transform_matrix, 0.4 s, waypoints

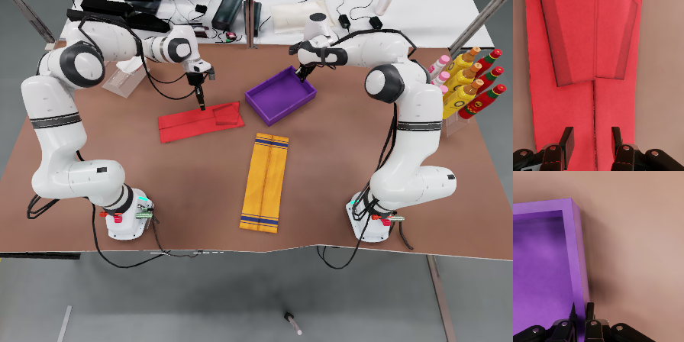R 692 -278 45, 0 0 -100, 54 -84 0, 9. L 490 244 72, -51 -12 -85, -83 -21 52, 36. Camera -245 -20 1088, 36 -1 -93, 1 -100 1
right matrix: 0.842 0.540 -0.001 0.692 0.540 -0.842 -0.004 -0.278 -0.003 0.003 -1.000 0.045; gripper: 0.009
left matrix: 0.246 -0.827 -0.505 0.490 -0.969 -0.214 -0.122 0.244 -0.007 0.520 -0.854 0.072; gripper: 0.036

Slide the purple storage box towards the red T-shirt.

right matrix: 0.838 0.546 -0.002 0.691 0.546 -0.838 -0.002 -0.281 -0.003 0.000 -1.000 0.046; gripper: 0.000
left matrix: 0.235 -0.833 -0.502 0.478 -0.972 -0.197 -0.129 0.234 0.009 0.518 -0.855 0.072
